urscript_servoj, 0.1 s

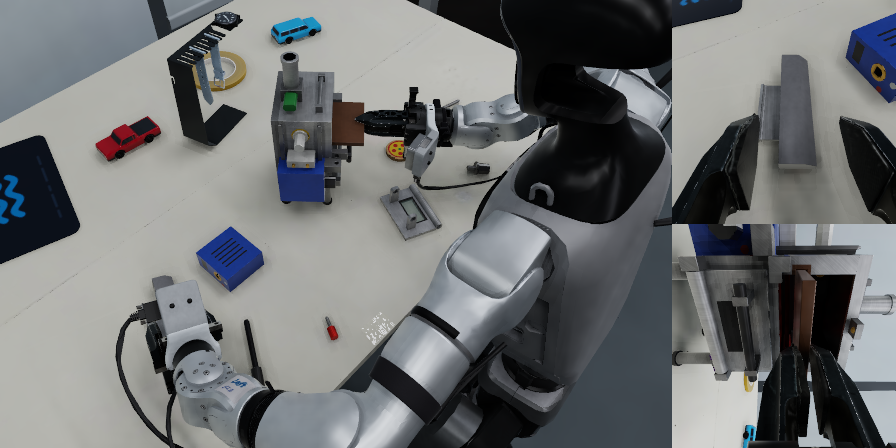R joints -30 -64 55 -20 -33 11 -24, 316 -74 131, 78 63 1, -1 -1 100, 7. L joints -7 76 -25 17 -59 -11 -20, 316 305 44, 82 -29 -49, -40 -90 -15, 52. Camera -78 437 711, 40 -46 -79, -75 -66 0
servoj([-0.5184, -1.1201, 0.9517, -0.3424, -0.5697, 0.1863, -0.4217]) # right
rq_move(233) # right
servoj([-0.1225, 1.3240, -0.4434, 0.2994, -1.0288, -0.1866, -0.3479]) # left
rq_move(88) # left

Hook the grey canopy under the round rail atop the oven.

servoj([-0.5490, -1.0939, 0.9557, -0.3153, -0.5680, 0.1806, -0.4012]) # right
rq_move(255) # right
